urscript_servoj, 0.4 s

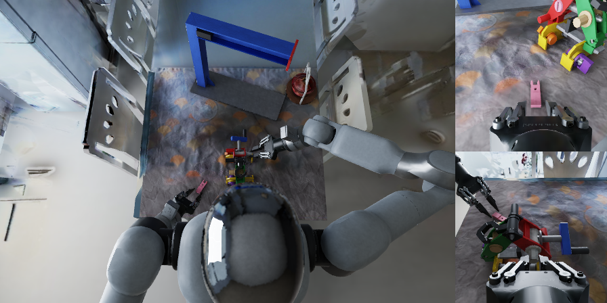R joints 7 32 -74 110 44 -16 -35, 346 -46 110, -2 69 -72, 100 2 -1, 17. L joints -48 70 145 -131 0 21 19, 212 163 18, 60 -38 -70, -53 -85 0, 35. Camera -8 28 1217, 31 1 -95, 2 -100 -1
servoj([0.1192, 0.5600, -1.2929, 1.9194, 0.7735, -0.2871, -0.6063]) # right
rq_move(213) # right
servoj([-0.8442, 1.2164, 2.5286, -2.2950, -0.0036, 0.3690, 0.3304]) # left
rq_move(168) # left

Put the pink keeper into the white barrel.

rq_move(255) # right
servoj([-0.8719, 1.2222, 2.5480, -2.2750, 0.0033, 0.3764, 0.3218]) # left
rq_move(255) # left
